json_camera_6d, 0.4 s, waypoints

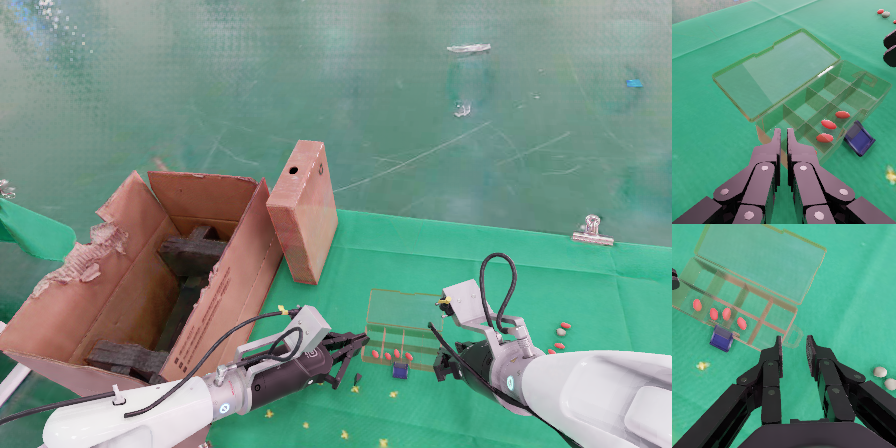R 191 211 678, -4 18 98, 95 -29 10, 23. L 46 207 728, 76 -9 64, 57 57 -59, 4. Camera 725, -12 -65 -75
{"right": {"position": [0.191, 0.211, 0.678], "rotation": [-0.299, -0.940, 0.161, 0.953, -0.287, 0.097], "gripper": 0.023}, "left": {"position": [0.046, 0.207, 0.728], "rotation": [0.312, -0.817, -0.485, 0.571, 0.569, -0.591], "gripper": 0.004}}

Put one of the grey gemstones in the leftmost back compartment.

{"right": {"position": [0.347, 0.231, 0.656], "rotation": [-0.080, -0.943, 0.324, 0.992, -0.108, -0.069], "gripper": 0.023}, "left": {"position": [0.044, 0.213, 0.730], "rotation": [0.324, -0.817, -0.477, 0.570, 0.571, -0.591], "gripper": 0.003}}
